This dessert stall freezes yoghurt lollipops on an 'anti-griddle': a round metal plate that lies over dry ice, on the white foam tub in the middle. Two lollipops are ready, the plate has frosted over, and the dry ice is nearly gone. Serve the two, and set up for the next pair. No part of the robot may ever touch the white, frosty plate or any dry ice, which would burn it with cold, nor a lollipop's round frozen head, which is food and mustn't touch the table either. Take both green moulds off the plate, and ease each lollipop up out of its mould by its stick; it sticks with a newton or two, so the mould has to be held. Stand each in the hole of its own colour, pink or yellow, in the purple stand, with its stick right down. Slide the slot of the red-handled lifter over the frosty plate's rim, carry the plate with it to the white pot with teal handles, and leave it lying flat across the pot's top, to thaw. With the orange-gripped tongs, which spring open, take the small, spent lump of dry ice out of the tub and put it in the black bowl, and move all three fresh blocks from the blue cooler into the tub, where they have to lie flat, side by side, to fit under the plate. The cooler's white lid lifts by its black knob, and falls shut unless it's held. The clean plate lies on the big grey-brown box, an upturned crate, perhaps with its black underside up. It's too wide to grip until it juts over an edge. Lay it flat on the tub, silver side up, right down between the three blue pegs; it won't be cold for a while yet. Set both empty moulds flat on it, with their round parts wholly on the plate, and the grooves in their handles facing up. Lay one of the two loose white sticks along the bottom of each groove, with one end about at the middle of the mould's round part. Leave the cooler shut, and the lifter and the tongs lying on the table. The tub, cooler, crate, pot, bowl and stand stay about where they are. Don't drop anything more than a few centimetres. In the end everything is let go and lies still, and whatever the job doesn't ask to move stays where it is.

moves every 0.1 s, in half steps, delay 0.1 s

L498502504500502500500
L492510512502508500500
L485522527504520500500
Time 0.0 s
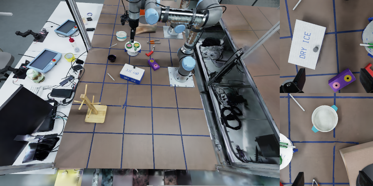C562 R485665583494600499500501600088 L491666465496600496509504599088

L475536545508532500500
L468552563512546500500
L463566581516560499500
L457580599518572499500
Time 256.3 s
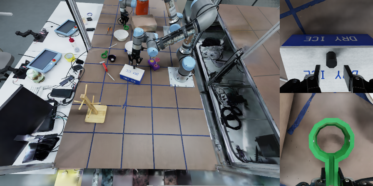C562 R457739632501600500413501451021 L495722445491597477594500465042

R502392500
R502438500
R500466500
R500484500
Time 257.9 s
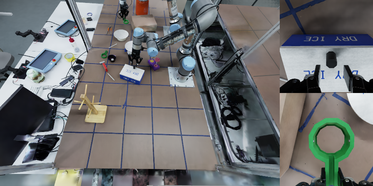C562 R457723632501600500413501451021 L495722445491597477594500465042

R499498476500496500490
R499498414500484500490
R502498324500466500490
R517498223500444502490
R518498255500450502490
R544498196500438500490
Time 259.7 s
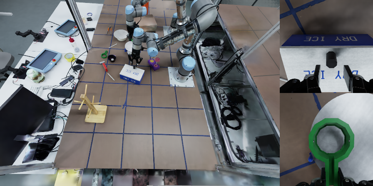C562 R482723538500600500463501407021 L495722445491597477594500465042

R506496488
R502496492
R500496494
hold
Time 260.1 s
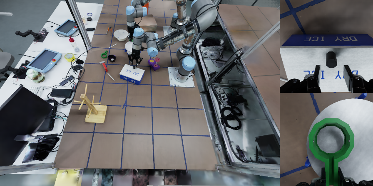C562 R483722536501600500465501406021 L495722445491597477594500465042

hold
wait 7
R496510502
R494516502
R494524502
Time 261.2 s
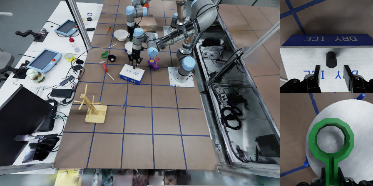C562 R483722535500600500465501406021 L495722445491597477594500465042

R494530502
R496528502
R496528502
R498526502
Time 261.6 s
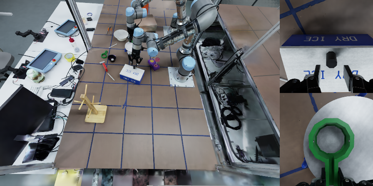C562 R483725535500600500465501406021 L495722445491597477594500465042

R498520502
R498514502
R498508502500498500516
R500504502500498500516
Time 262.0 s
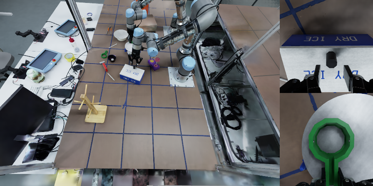C562 R482728535500600500465501406021 L495722445491597477594500465042

R500502502500498500516
R500500502500500500516
R500490502500500500515
R500480502
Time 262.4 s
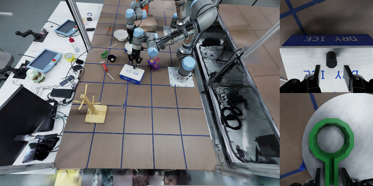C562 R482728535501600500466501406036 L495722445491597477594500465042

R500472500
R500462500
R498458498
R498456498
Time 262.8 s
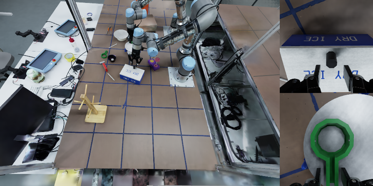C562 R483726536501600501466501406036 L495722445491597477594500465042

R498466498
R500474498
R500482498
R500486498
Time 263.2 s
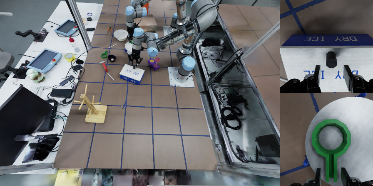C562 R482723536501600501466501406036 L495722445491597477594500465042

R500490498
R500490498
R500492498
R500494498
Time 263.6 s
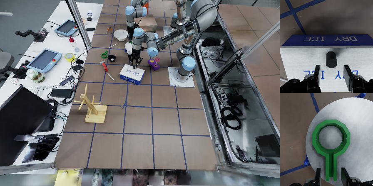C562 R482722536501600500466501406036 L495722445491597477594500465042

hold
hold
hold
hold
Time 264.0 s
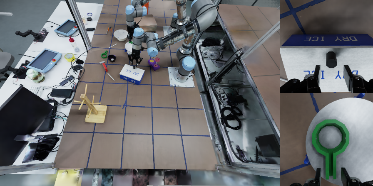C562 R482721536500600500465501406036 L495722445491597477594500465042

hold
L498500500
L492498500500504498500
L484498505500510498500
L474496507500518496500
L464494511500526494500
L452492516500532492500
L443492520500540490500
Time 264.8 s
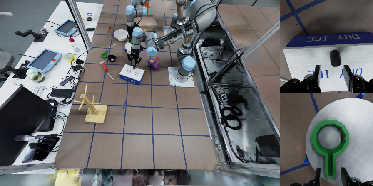C562 R482721535500600500465500406036 L492721446491597478591499459042

L431492526500546488500
L423492531500554488500
L413492535500560486500
L407492539500566486500
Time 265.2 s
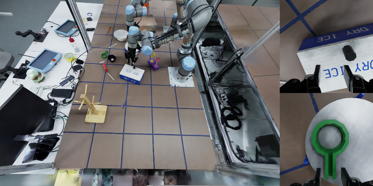C562 R482721535500600500465500406036 L484720449492597479582495443042

L399494543500572486500
L395496547499578484500
L390498554499582484500
L388500558499586484500
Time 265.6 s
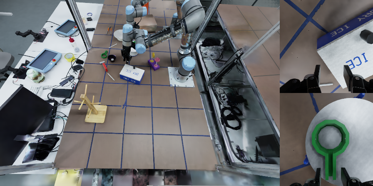C562 R482722535500600500465501406036 L473719454492598481561490422042

L384504562499590484500
L384508566501592484500
L384512572501596484500
L384514576501598484500
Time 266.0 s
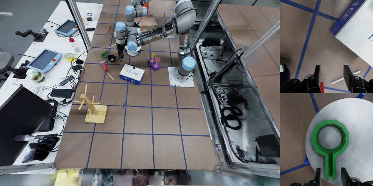C562 R482722535501600500465501406036 L459719461492598484528487405042

L387518580499600484500
L389522582499602484500
L393526586499602484500
L397530587501602484500
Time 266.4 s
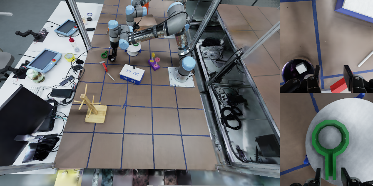C562 R482722535501600500465501406036 L445721470493599488487487402042

L401534589502602486500
L407536591502602486500
L413538593502602488500
L419542593502600488500
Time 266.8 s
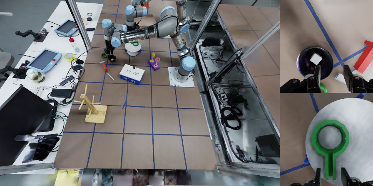C562 R482722535501600500465501406036 L433725480494599491447489416042

L425544592504598490500
L433546590504596490500
L439546588504592490500
L445546586504590492500
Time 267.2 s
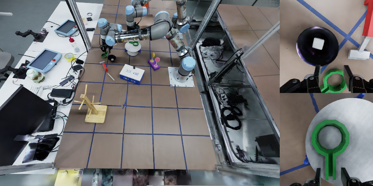C562 R482722535501600500465501406036 L423730491496600494417493445042

L453546584504586492500
L459546579504582494500
L464544575504576494500
L470544571504570494500
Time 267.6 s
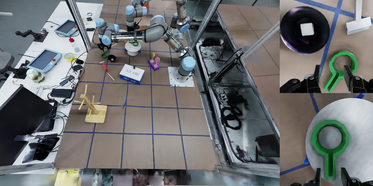C562 R482722535501600500465501406036 L417735501497600497403497478042

L474540565502566494500
L480538559502560496500
L484534553502552496500
L487530544502546498500
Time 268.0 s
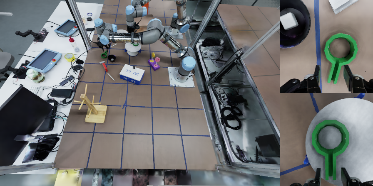C562 R482722535501600500465501406036 L414740509499600498400499505042

L489526538502538498500
L493522530502530498500
L495516522502522498500
L498512514502514498500
